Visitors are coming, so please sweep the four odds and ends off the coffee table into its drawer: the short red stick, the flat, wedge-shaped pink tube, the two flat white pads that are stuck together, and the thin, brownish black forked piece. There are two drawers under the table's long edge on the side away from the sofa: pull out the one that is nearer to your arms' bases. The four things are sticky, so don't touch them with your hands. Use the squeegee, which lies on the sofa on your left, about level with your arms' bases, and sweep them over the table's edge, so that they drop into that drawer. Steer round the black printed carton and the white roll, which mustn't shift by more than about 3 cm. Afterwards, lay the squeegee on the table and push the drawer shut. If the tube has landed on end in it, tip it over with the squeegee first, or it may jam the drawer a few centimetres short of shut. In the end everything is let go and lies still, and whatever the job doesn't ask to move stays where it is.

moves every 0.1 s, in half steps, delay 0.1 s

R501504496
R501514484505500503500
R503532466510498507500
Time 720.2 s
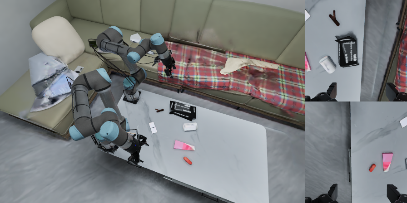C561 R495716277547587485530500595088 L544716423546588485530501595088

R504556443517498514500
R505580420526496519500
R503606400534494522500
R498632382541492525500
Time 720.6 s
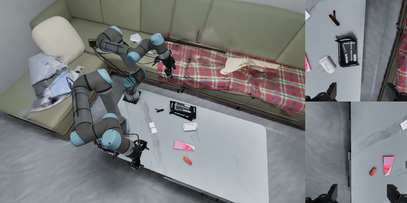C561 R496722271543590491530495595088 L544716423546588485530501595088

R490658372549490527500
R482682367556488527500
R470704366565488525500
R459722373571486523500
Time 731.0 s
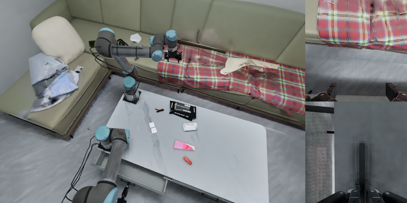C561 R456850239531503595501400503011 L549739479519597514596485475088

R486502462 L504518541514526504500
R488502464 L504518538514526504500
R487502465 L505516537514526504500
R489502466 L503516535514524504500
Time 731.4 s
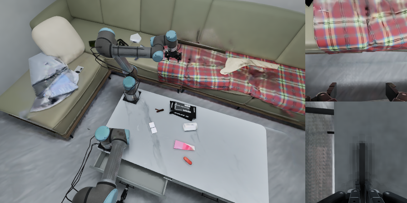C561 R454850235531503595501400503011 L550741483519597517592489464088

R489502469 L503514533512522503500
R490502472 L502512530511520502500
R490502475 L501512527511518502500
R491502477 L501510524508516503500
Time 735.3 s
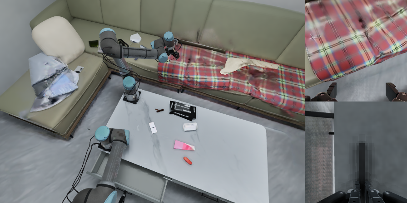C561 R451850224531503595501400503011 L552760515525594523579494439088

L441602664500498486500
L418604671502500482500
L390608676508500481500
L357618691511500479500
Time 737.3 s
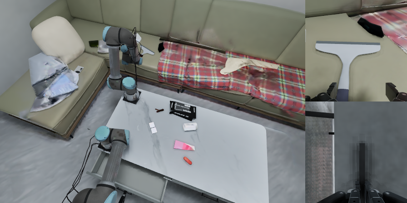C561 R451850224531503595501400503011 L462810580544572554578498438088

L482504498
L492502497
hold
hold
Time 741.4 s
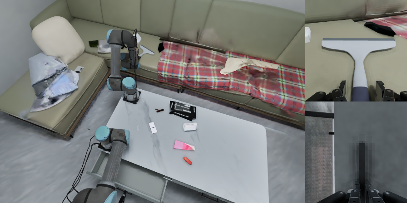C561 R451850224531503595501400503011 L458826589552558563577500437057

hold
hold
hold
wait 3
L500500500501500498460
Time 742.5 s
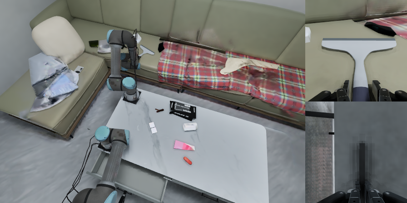C561 R451850224531503595501400503011 L458826590552558563577500437038

L498500499500500500469
L498500499500500500472
L498500499500500500472
L500500500500500500472
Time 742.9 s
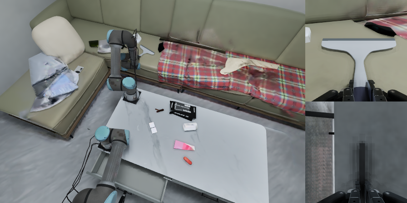C561 R451850224531503595501400503011 L458826590552557563577500437028

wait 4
L501488498
L501476498499502502490
L499464497
L501454498
L501450498499502502490
L501448498499504502490
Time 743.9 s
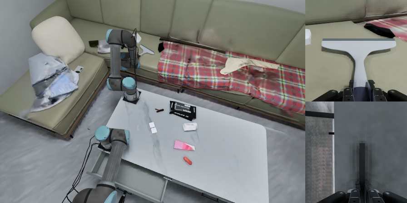C561 R451850224531503595501400503011 L458823590552558563577500436028

L499448497
L499448497498504503490
L499456497
L499458494497504505490
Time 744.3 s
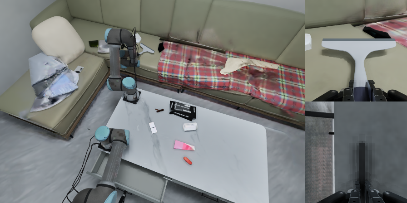C561 R451850224531503595501400503011 L458817589552559561576500435028

L498458492495508508490
L499456490492510512490
L499454487491514513490
L500452486490514515490
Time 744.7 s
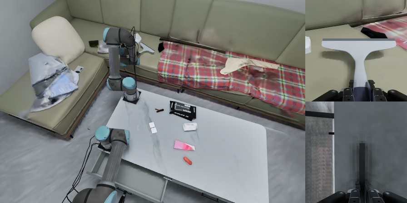C561 R451850224531503595501400503011 L458812589552562559574501433028

L500454486490514512490
L498454484490514512490
L498454484489516514490
L500450486490516515490
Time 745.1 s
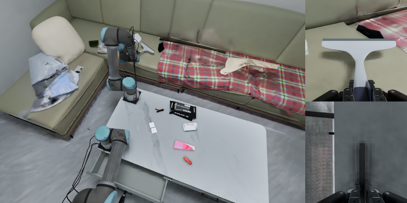C561 R451850224531503595501400503011 L458807587552568553570502429028

L500450486490516515490
L500448486490516515490
L500456488491514513490
L499456487491514513490
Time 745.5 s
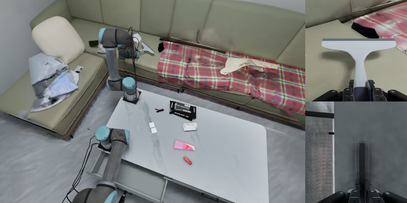C561 R451850224531503595501400503011 L457802585551573546565503424028

L499456487490516515490
L500452486490516515490
L500450486490516515490
L500450486490516515490
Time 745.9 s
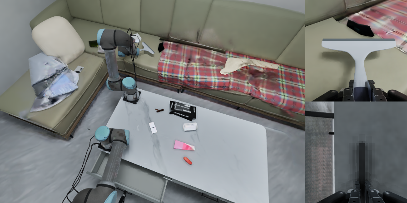C561 R451850224531503595501400503011 L457797583549578540560503420028

L500456488491514513490
L499456487491514513490
L499454487490516515490
L500452486490516515490
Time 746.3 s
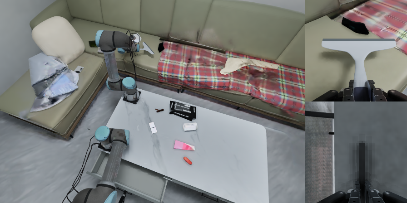C561 R451850224531503595501400503011 L457792581546582533555503416028

L500450486490516515490
L500450486490516515490
L500456486491514513490
L500456486491514513490
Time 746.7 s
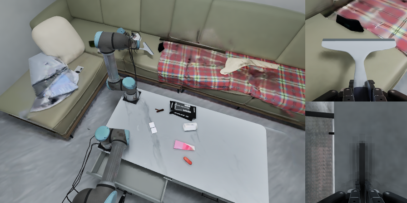C561 R451850224531503595501400503011 L457786580543586527549503413028

L500454486489516514490
L500452486489516514490
L500450486489516514490
L500448486490516515490
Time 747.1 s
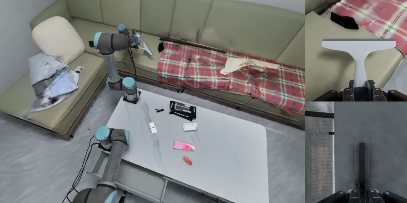C561 R451850224531503595501400503011 L457782578539590520543501410028

L500458488491514513490
L500468493495510508490
L501480496497506505490
L501486498
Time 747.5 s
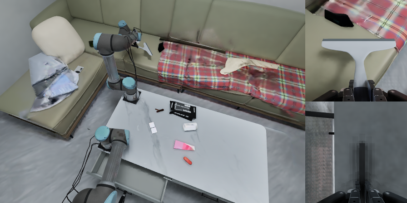C561 R451850224531503595501400503011 L457777576535592514538500407028

L500492500
L500494500
L500494500
hold
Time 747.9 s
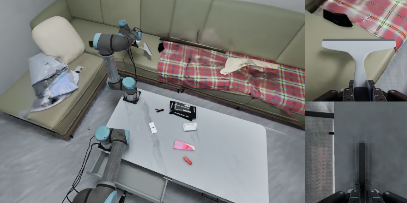C561 R451850224531503595501400503011 L457776576535593513537499407028

hold
hold
hold
hold
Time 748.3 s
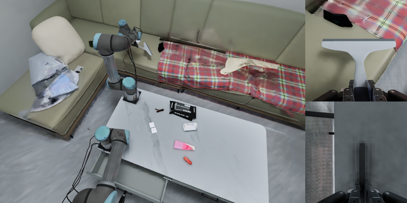C561 R451850224531503595501400503011 L457775576535593513537500407028

hold
L506502499
L523500491497500501490
L547496478494500498490
L578494460487498498490
L609490439482498498490
L638486416476496496490
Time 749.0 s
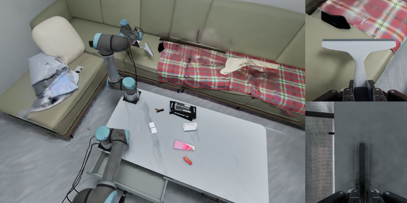C561 R451850224531503595501400503011 L462775574535593512537497407028

L662482393472496499490
L680480367467496500490
L689478342463494502490
L692476315460494507490
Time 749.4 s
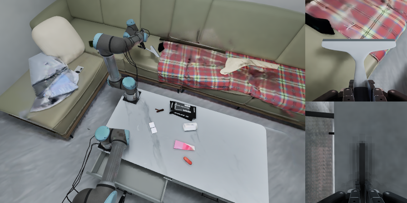C561 R451850224531503595501400503011 L480772563536593502539487409028

L646482349468494505490
L641482332467494510490
L633482310465494513490
L634482277461494520490
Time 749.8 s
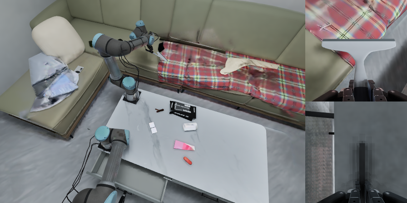C561 R451850224531503595501400503011 L501770543534593489541475413028

L600486317469494518490
L589486298469494523490
L574486281470494528490
L562486254468492534490
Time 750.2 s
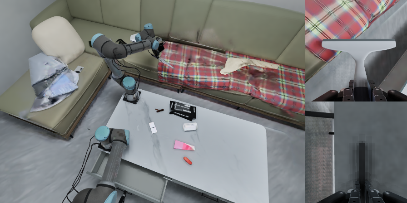C561 R451850224531503595501400503011 L515767519527593477546466418028

L542490300475494527490
L524492291476494532490
L504494288479494536490
L485494273482492543490
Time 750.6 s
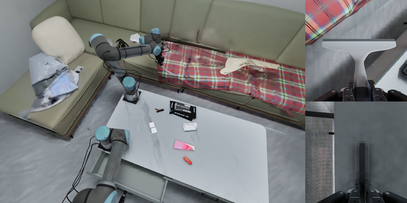C561 R451850224531503595501400503011 L522766493517593467552463423028

L464496269484492547490
L444498275489492550490
L426500292493492551490
L411502313498494551490
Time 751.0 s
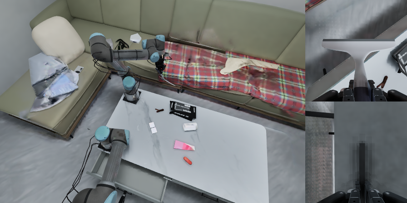C561 R451850224531503595501400503011 L519765465501592460561468428028

L403502337502494549490
L400504361507494545490
L402506383509496542490
L406506406512496536490
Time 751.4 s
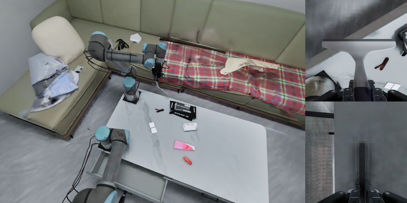C561 R451850224531503595501400503011 L509765444484590460568481429028

L413506424513496532490
L426506442513498528490
L439506458510498521490
L455506471508498517490
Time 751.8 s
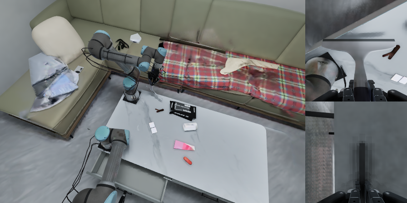C561 R451850224531503595501400503011 L498765434472589464571494430028

L470504483505498510490
L482504491503500507490
L489502495
L494502498
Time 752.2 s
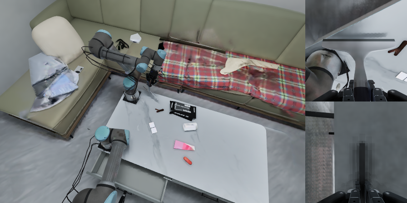C561 R451850224531503595501400503011 L494766431468588466572499430028

L496502499
hold
hold
hold
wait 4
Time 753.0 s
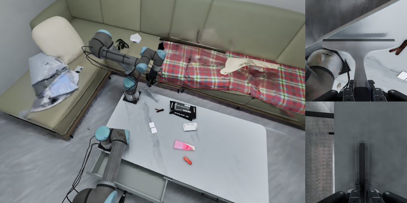C561 R451850224531503595501400503011 L494766431467588466571500430028

L507504490500490500490
L511508479500482500490
L516510468500472500490
L517512466500470500490
L520512463500466500490
L519514460500466500490
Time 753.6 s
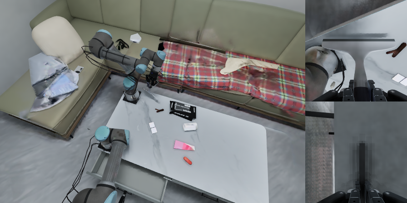C561 R451850224531503595501400503011 L495767428470588463578500437028

L520514458500464500490
L519514460500466500490
L519514460500466500490
L520514458500466500490
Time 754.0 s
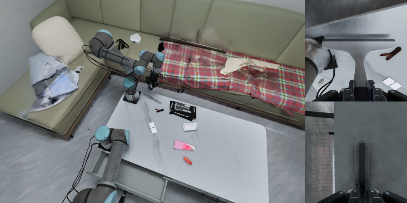C561 R451850224531503595501400503011 L497769423475588460586501449028

L522514459498464499490
L521514461498466499490
L521514461498466499490
L519514460500464500490
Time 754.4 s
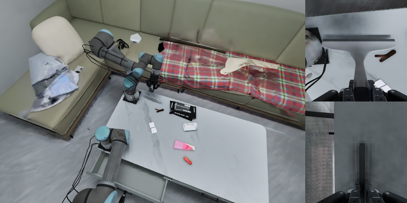C561 R451850224531503595501400503011 L500771419482588456592501462028

L520514458500464500490
L519512460500466500490
L519514460501468498490
L519514460501470498490
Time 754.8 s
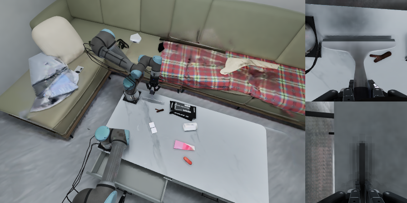C561 R451850224531503595501400503011 L502773414488588454597501476028

L517514459501470498490
L517514456500470500490
L515514459500472500490
L511514457498480499490
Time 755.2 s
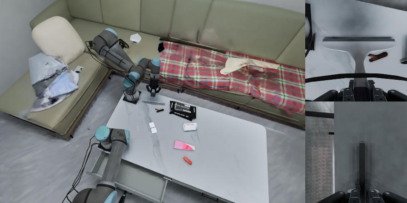C561 R451850224531503595501400503011 L504774409494588454599500488028

L508514458498486499490
L505514456498492499490
L501514455
L501514455
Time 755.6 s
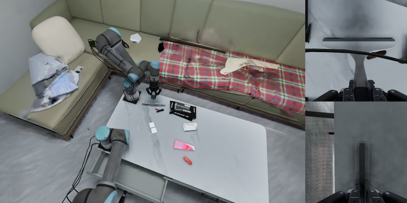C561 R451850224531503595501400503011 L505776404497588453600500495028

L500512464
L501510462
L500506460500498500490
L500506457
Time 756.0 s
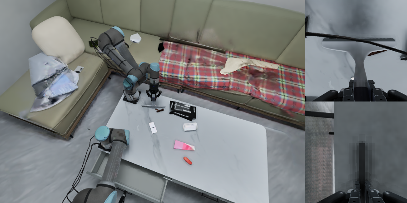C561 R451850224531503595501400503011 L505778399498588453600500496028

L500504452
L500504452500496500490
L501504451
L501504451
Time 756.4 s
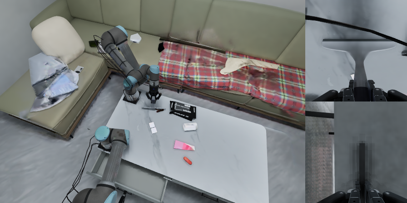C561 R451850224531503595501400503011 L505778393498588453600500497028

L501504451
L500504460
L500504460500498500490
L500502460
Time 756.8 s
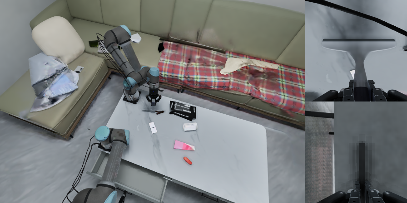C561 R451850224531503595501400503011 L505779388498588453600500498028

L500502457
L502502453501498498490
L501500451
L502500449
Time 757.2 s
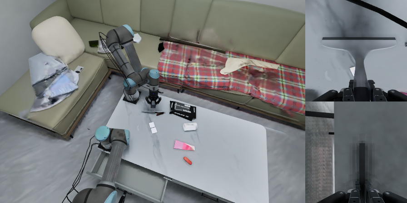C561 R451850224531503595501400503011 L505779383499588453600501498028

L502498449500498500490
L502498449
L501498458
L501498458
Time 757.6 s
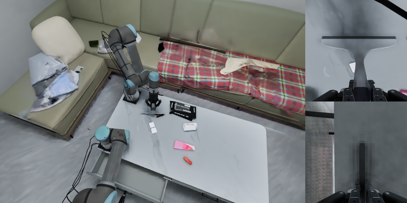C561 R451850224531503595501400503011 L505780377499588453600500499028

L501498458
L502498453
L503498452498498499490
L502498449
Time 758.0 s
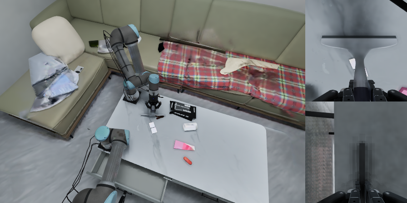C561 R451850224531503595501400503011 L505780372499588453600501499028

L502496449
L502496449
L503496447
L502496456
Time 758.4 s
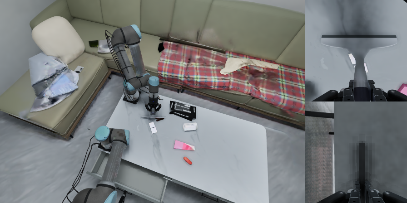C561 R451850224531503595501400503011 L505780366499588453600501500028

L502498456
L502498456
L502498453
L501496451
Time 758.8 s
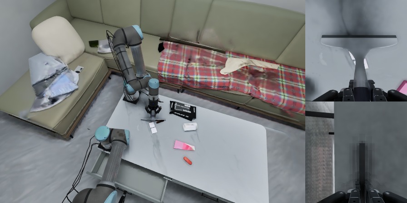C561 R451850224531503595501400503011 L505780361499588453600500500028

L502496449500498500490
L502496449
L502496449
L501496448
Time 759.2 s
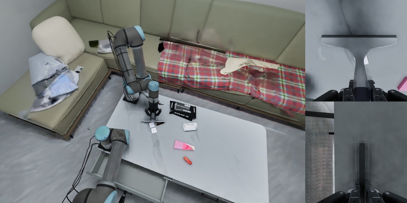C561 R451850224531503595501400503011 L505780356499588453600501500028

L502496456
L502496456
L502496456
L502498453
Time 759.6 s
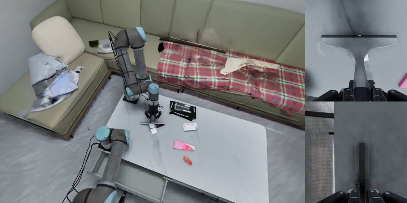C561 R451850224531503595501400503011 L505780350500588453600501500028

L501498451
L502498449
L502496446
L502496446
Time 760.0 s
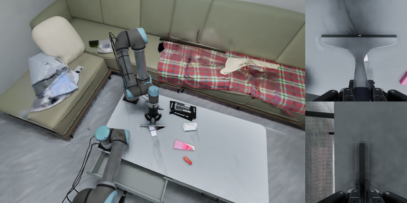C561 R451850224531503595501400503011 L505780345500588453600501500028

L502496446
L502496456
L502496456
L502496456
